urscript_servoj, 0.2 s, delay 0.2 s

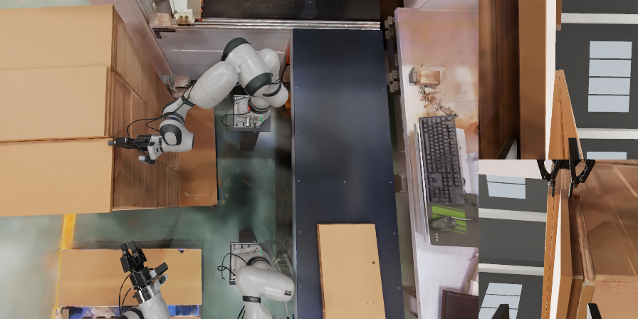R joints 77 -69 93 -113 145 208 14, -569 -285 453, -48 88 -3, 8 0 -100, 60. L joints -128 7 -21 -121 -137 135 58, -675 138 434, -100 -5 1, 1 -1 100, 41. Camera -114 -91 1513, 0 15 -99, 100 2 0
servoj([1.3370, -1.1999, 1.6208, -1.9773, 2.5368, 3.6283, 0.2503]) # right
rq_move(84) # right
servoj([-2.2278, 0.1213, -0.3590, -2.1066, -2.3952, 2.3505, 1.0170]) # left
rq_move(139) # left

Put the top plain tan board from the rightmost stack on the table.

rq_move(83) # right
servoj([-2.2406, 0.1633, -0.3619, -2.0550, -2.3882, 2.3945, 1.0259]) # left
rq_move(255) # left
